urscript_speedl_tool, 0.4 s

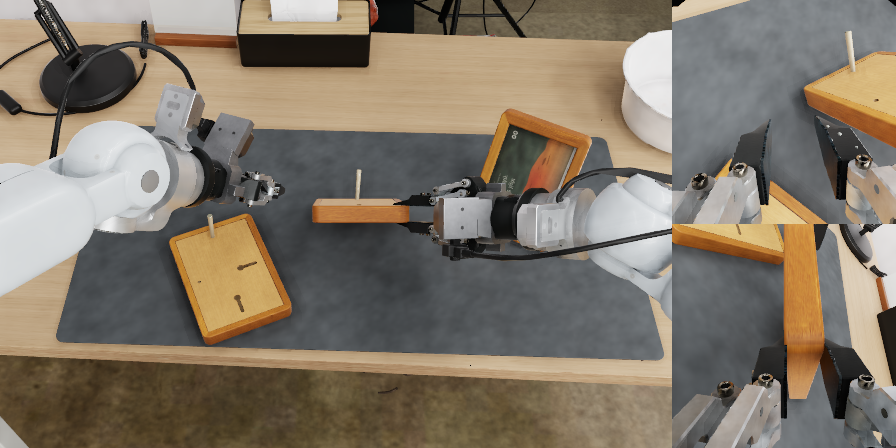R 82 721 571, -74 50 45, 1 -65 76, 22. L -87 743 631, 43 73 53, 87 -18 -46, 30. Camera 841, 0 79 61, 100 0 0

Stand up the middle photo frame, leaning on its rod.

speedl(in_tool([-0.010, 0.086, 0.012, 0.39, -0.02, 0.48]), a=5) # right
rq_move(229) # right
speedl(in_tool([0.001, 0.000, 0.000, 0.00, 0.00, 0.00]), a=5) # left
rq_move(178) # left
